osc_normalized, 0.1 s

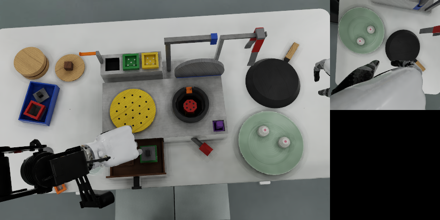R 393 -345 215, 6 18 -98, 98 15 9, 22, tips -1 126 192, 0 169 211, -15 120 159, -37 126 154, -58 132 150. L 275 121 96, 0 8 -100, 32 -94 -8, 46, tips 5 97 200, 6 175 212, 18 115 159, 40 119 155, 62 123 151. Camera 150 -4 866, 30 1 -95, -5 -100 -3

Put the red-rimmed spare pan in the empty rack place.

[0.000, 0.000, 0.000, 0.000, 0.000, 0.000, 0.46, 0.000, 0.000, 0.000, 0.000, 0.000, 0.000, 0.000, 0.000, 0.000, 0.000, 0.000, 0.000, 0.000, 0.000, 0.000, 0.107, -0.009, 0.065, 0.029, -0.017, 0.186, 1.00, 0.000, 0.000, 0.000, 0.000, 0.000, 0.000, 0.000, 0.000, 0.000, 0.000, 0.000, 0.000, 0.000, 0.000, 0.000]
